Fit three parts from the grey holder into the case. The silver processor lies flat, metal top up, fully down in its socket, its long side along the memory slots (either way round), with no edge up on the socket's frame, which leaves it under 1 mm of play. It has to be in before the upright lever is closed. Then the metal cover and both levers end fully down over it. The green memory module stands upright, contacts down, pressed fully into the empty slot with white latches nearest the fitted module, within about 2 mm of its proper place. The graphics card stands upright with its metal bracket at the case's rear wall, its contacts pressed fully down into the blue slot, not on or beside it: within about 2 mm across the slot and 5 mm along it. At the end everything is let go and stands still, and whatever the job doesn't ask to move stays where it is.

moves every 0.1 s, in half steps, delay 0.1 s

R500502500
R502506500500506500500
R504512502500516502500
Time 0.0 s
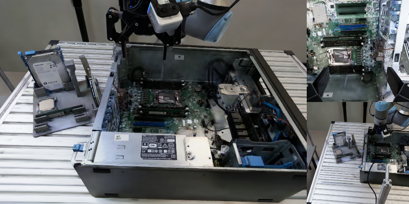C546 R497567345502600508600499493088

R506520502500526502500
R510528505498536504500
R512534507498546504500
R515540509498556506500
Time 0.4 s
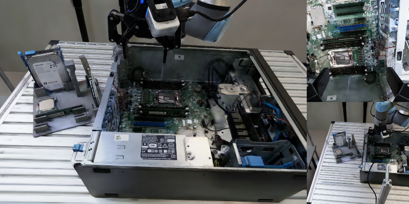C546 R497569345502600508599500484088

R517546511498564506500
R521552514498572506500
R523556514496578506500
R525560516496584506500
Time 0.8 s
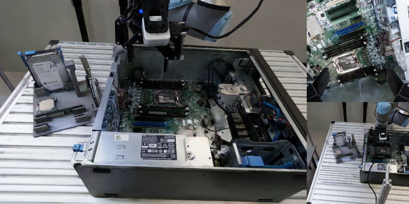C546 R499574346501600507591502460088

R525562518496586506500
R527564520496590506500
R526564522496590504500
R528562522496590504500
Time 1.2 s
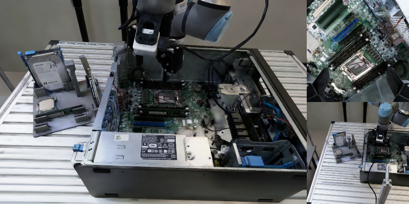C546 R502582348501600505572503430088

R528562524496588504500
R528558524496586504500
R528556524496582504500
R526550524496576502500
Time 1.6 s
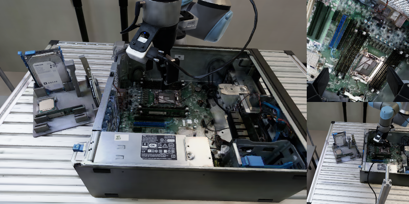C546 R505589351500600503541502409088

R524546522496570502500
R521540520496562502500
R519534517496552502500
R515528513498542500500
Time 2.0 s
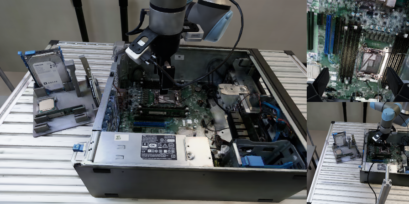C546 R508595354500600501513501401088

R511520511498530500500
R508512507498520500500
R504506504500510500500
R502504502
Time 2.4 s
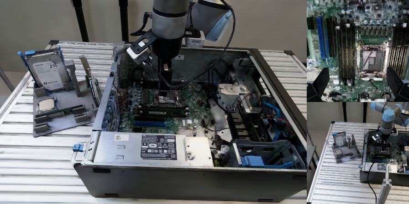C546 R510598355500600500498500400088

hold
hold
hold
hold
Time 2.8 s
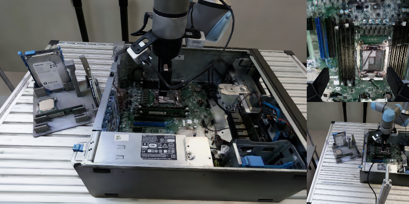C546 R510598356500600500497500400088

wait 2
R500508500500500500472
R500518500500500500472
R500526500500500500460
R500532500500500500460
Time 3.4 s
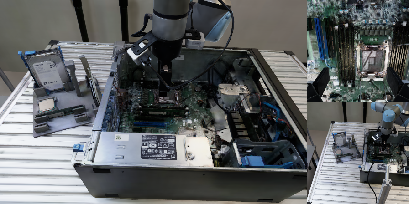C546 R510599356500600500497500400084

R500536500500500500460
R500536500500500500460
R500530500500500500460
R500528500500500500460
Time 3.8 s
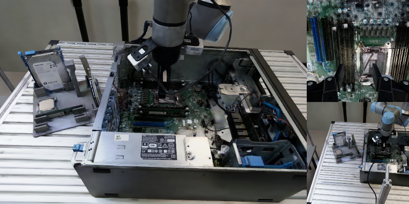C546 R510603356500600500497500400046

R500526500500500500460
R500524500500500500467
R500524500498500500480
R500522500498500500490
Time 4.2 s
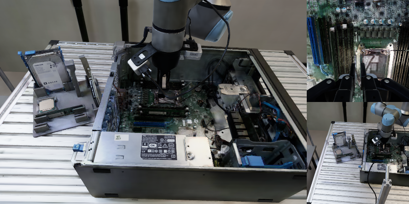C546 R510606356500600500497500400009

R500522500500500500495
R500518500
R500518500
R500516500
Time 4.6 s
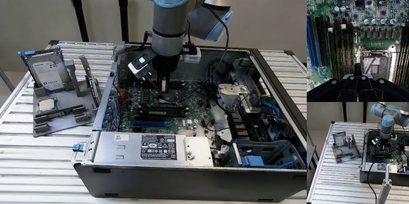C546 R510609356500600500497500400000

R500514500
R500514500
R500512500
R500512500
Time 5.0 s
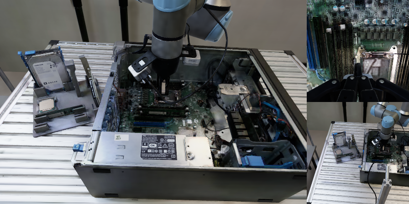C546 R510611356500600500497500400000

R500508500
R500508500
R500508500
R500508498
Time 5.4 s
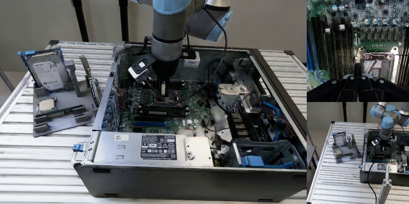C546 R510612356500600500497500400000

R500508498
R500508500
R500508500
R500508500
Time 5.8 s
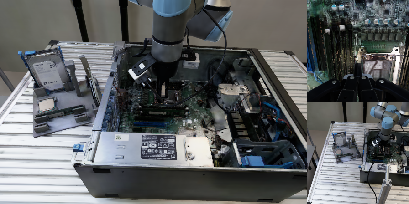C546 R510613356500600500497500400000

R500508500
R500508500
R500506500
R500504500
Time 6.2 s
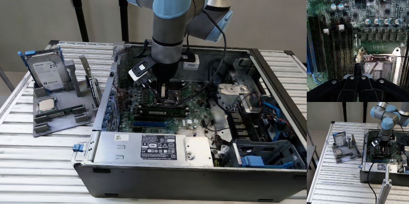C546 R510614356500600500497500400000

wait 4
R500502500
hold
R500504500
hold
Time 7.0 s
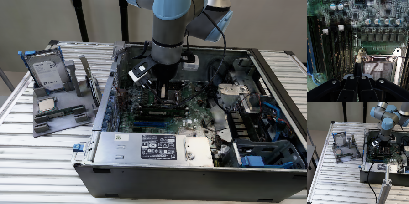C546 R510615356500600500497500400000

hold
R500504500
hold
R500504500
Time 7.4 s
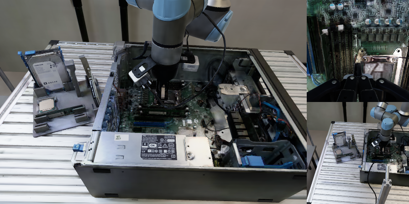C546 R510615356500600500497500400000

R500504500
R500504500
R500504500
hold
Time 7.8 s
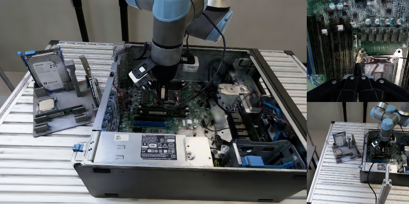C546 R510615356500600500497500400000

R500504500
hold
R500504500
hold
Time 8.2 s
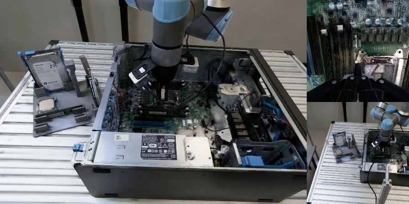C546 R510616356500600500497500400000

R500504500
R500500500
hold
R500498502
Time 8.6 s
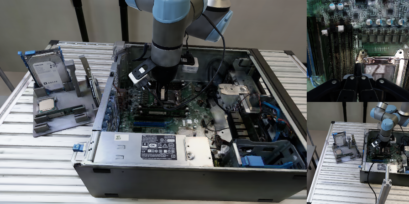C546 R510616355500600500497500400000

R502496502
R502494502
R500492502
R500492500
R498494498
R498494498
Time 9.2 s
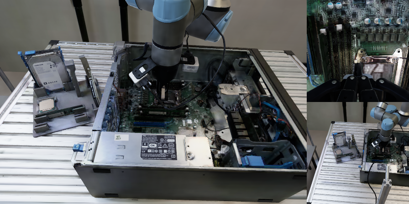C546 R510616356500600501497501400000

R498496498
R498496498
hold
R500454498500500500514
R500410500500500500507
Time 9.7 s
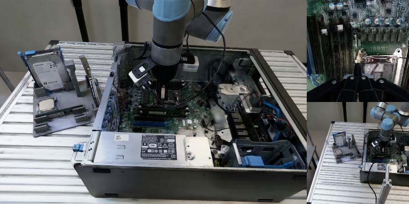C546 R510615356500600501497501400000

R500370500500500500520
R500344502500500500520
R484334501500492500525
R468330502500486500522
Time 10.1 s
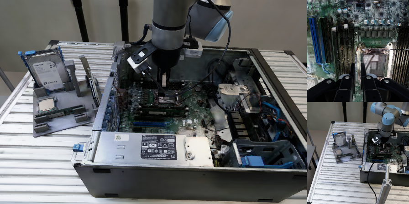C546 R510602355500600501497501400012

R434344501500472500526
R406360501502460498520
R380376501502450498521
R364388500504442498514
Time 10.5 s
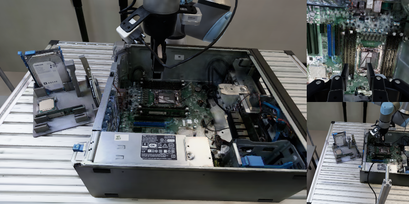C546 R503583355500600501507501400034

R356394500504438498517
R350398499504438498514
R348400499504436496516
R348402499504436496513
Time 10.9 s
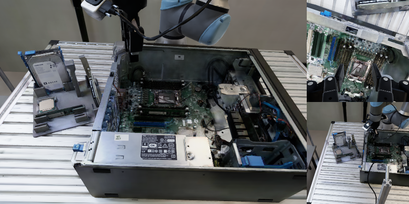C546 R486569355500600502531502405048

R384426500502452498511
R420450500502466498507
R454474501502482498500
R478488500502490500500
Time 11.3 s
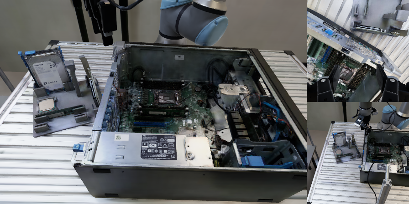C546 R471559355501600503551503414060

R490496499
R496500500
hold
hold
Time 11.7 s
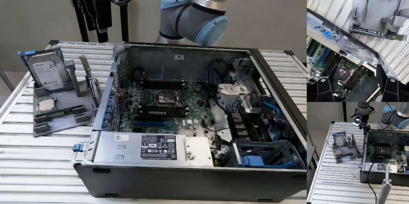C546 R469558355501600504554503416060

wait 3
R498502498
R492508497500496500500
R480516495500488498500
R467526492500478498500
R451538488500468498500
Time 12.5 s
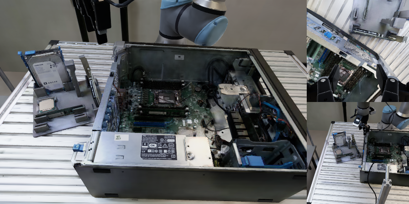C546 R468559354500600504555503417060

R437548485500458500500
R425558483502448500500
R415570482502442500500
R407580483504434500500
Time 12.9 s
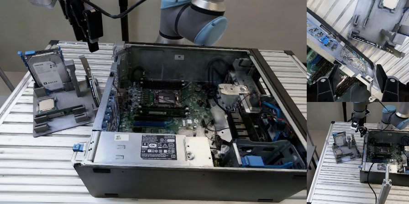C546 R461564352500600504568503427060

R401588485504430498500
R397596488504424498500
R394604490504422498500
R392608494504420498500
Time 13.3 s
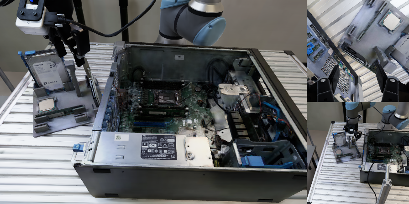C546 R448576350499600506588504453060

R394612498506418496500
R398614503506420496500
R403616507506420496500
R407612509506424496500
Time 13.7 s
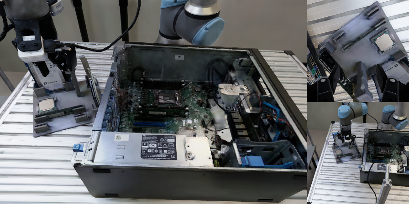C546 R437588350498600508598504481060

R413608512506426496500
R423602514506432496500
R431594515506438496500
R441586516504444496500
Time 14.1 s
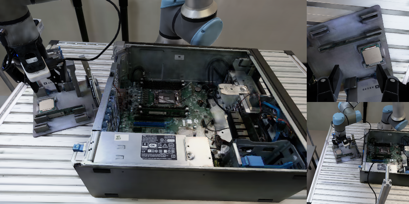C546 R427601351497600509599502512060

R449574514504452496500
R459560513502462498500
R471542510502472498500
R479526507502482498500
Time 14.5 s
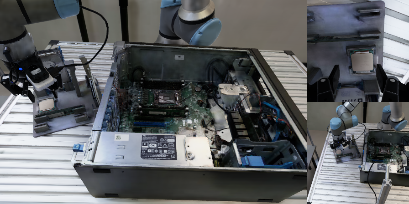C546 R421610352496599510595501532060

R490516505502490498500
R494508504
R494502502
R496500502
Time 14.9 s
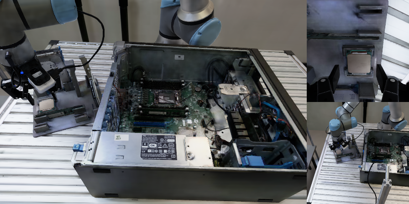C546 R420613353496599511593500537060

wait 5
R500506500
R500510500
R500514500
R500518500
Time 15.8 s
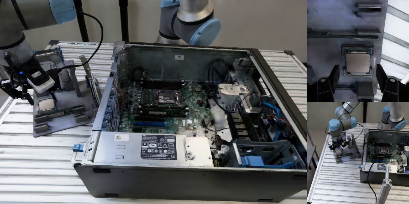C546 R419613353496599511593499538060

R502516502
R502514502
R502514502
R502514502
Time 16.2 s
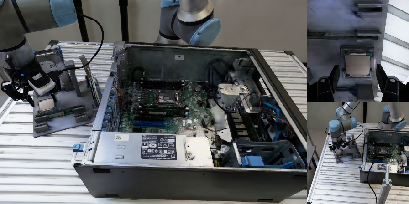C546 R419615353496599511593499538060

R500514500
R500514500
R500512500
R502512500
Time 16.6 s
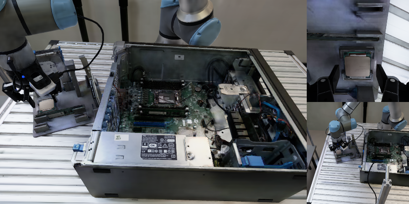C546 R419616353496599511593499538060

R502510500
R502510502
R502510502
R502510502
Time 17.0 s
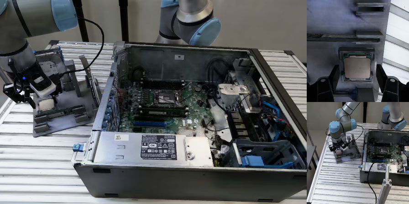C546 R419617353496599511593499537060

R502510502
R502508500
R502508500
R502508500
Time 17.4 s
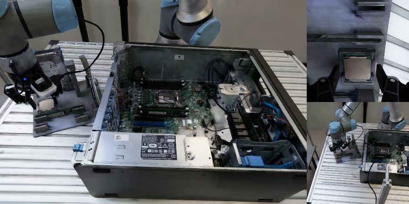C546 R419618353496599511593499537060

R502508500
R502508500
R502506500
R502506500
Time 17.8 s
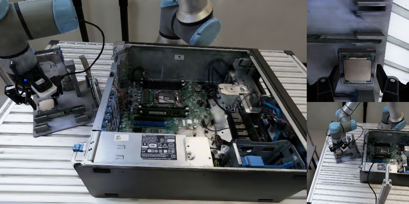C546 R419619353496599511593499537060

R502504500
hold
R500502500500500500474
R500502500500500500474
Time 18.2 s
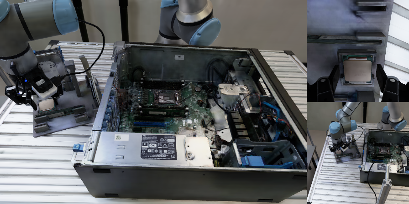C546 R419619354496599511593499537060

R500500500500500500474
hold
R500500500500500500482
R500500500500500500490
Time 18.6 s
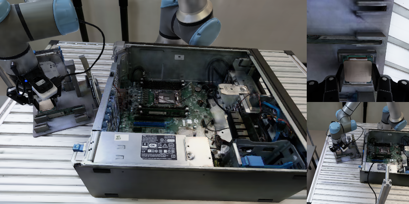C546 R419620354496599511593500537045

R500500500500500500490
R500500500500500500490
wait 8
R500454500
R500408500
R500362500
R498332500
R500318500
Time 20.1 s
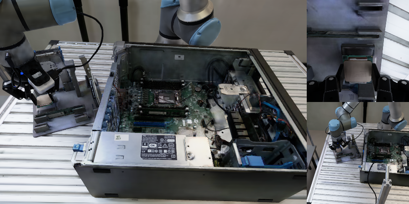C546 R419611354497599511593499537045

R500356500
R502352500
R526356504498512502490
R548348505498520502490
